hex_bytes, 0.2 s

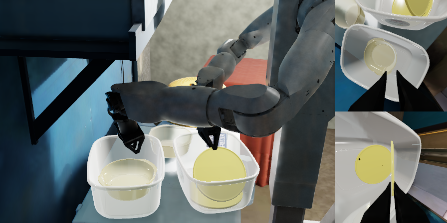R 164 751 1284, 19 72 -67, 18 -69 -70, 6. L -106 692 1174, 17 95 26, 41 17 -89, 23. Camera 916, 0 43 90, 100 0 0

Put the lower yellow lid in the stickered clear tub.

7EE71F86888C8077FACBC800800800800800800BCF
